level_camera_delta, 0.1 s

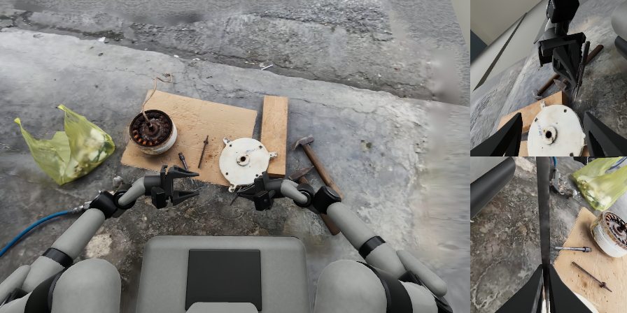R 24 769 176, -91 40 -3, -24 -48 84, 5. L -107 695 185, 99 14 8, -2 58 -82, 53. Camera 951, 1 93 36, 100 -1 0

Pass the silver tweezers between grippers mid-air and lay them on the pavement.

R521520501502497480495 L488508525506493508501
